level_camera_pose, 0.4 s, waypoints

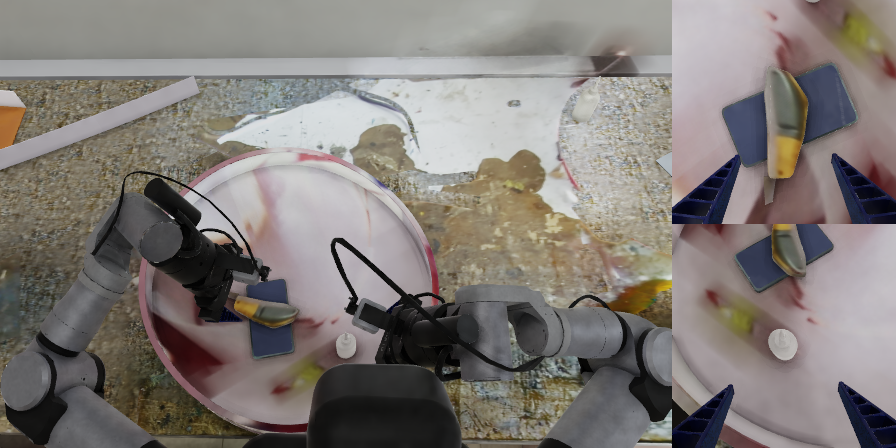R 37 933 267, -53 82 21, 37 0 93, 91. L -201 967 363, 43 90 -10, -22 0 -98, 81. Camera 1050, -3 88 47, 100 3 0
R509733317447582521537500593091 L450742341543590490478500402081

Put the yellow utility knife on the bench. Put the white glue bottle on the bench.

R497750321447582521536500593090 L456756340543590490477500403080
